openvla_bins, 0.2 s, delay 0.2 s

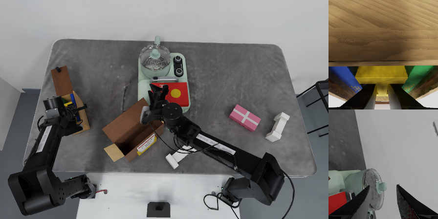R -50 -79 755, -48 -71 51, 25 -67 -70, 30. L -435 -2 894, -27 -21 94, -92 34 -19, 10. Camera 941, 4 -39 -92

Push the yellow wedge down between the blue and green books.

128 128 128 128 128 128 91 128 128 128 128 128 128 0
